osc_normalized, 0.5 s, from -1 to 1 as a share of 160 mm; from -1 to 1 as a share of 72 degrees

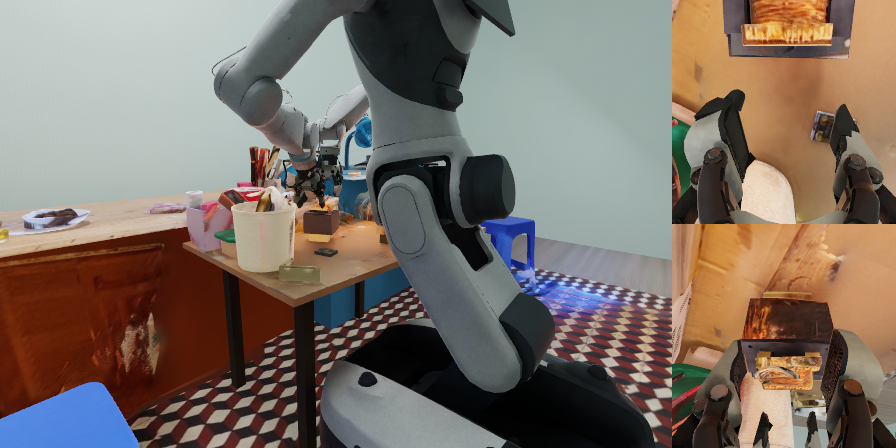R 403 -143 153, -5 11 -99, -90 -44 0, 59. L 322 18 147, 20 -39 -90, -90 -44 -1, 60. Camera -515 811 352, 66 -71 -23, -74 -68 0

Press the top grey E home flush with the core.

done
